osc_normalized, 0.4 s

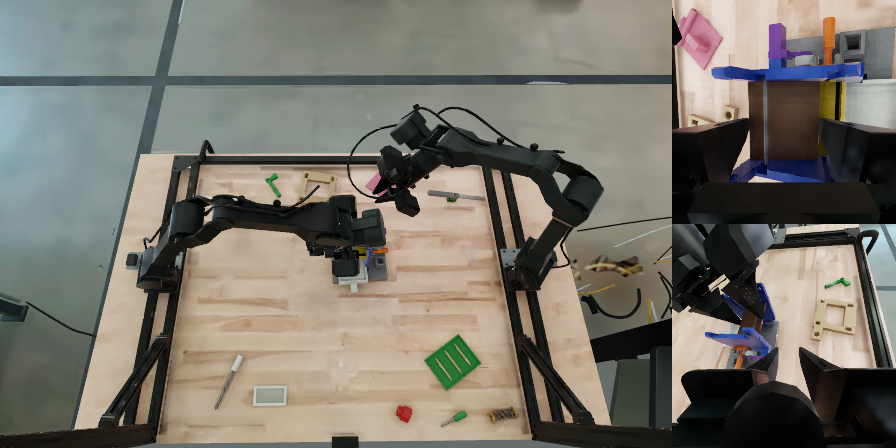R 177 -86 151, -19 65 -73, 98 15 -13, 23. L 86 -18 114, 39 -24 -89, -92 -5 -39, 59. Camera -302 28 1027, 42 -1 -91, 0 -100 1

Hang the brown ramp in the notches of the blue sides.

[0.000, 0.000, 0.000, 0.000, 0.000, 0.000, 0.42, 0.002, -0.001, 0.004, 0.003, 0.009, 0.001, -0.87]
